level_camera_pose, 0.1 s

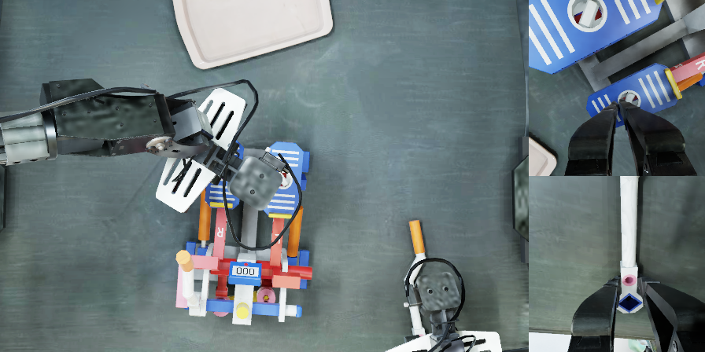R 242 857 -214, 0 100 2, 99 0 16, 15. L -42 783 44, 28 95 -16, -49 1 -87, 0. Camera 871, 2 100 3, 100 -2 0
R561714197500600502599500516015 L490696261528595484451501413000

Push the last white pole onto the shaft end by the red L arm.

R561712197500600502599500516003 L489695261528595484451500413000
